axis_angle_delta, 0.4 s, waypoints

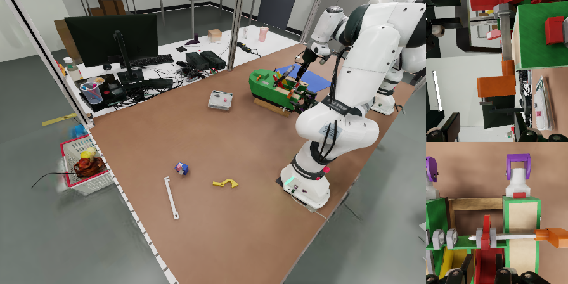R 360 81 231, 5 0 -100, -22 98 -1, 28. L 289 210 185, 100 6 3, 2 6 -100, 64. Camera -50 1170 752, 47 -48 -74, -66 -75 7

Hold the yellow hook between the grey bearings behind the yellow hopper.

right position: -0.6 -0.3 0.4; rotation: 0.16 0.78 0.61 1.0; gripper: 2.8
left position: 2.5 6.7 1.5; rotation: -0.02 0.26 0.96 9.3; gripper: 6.0
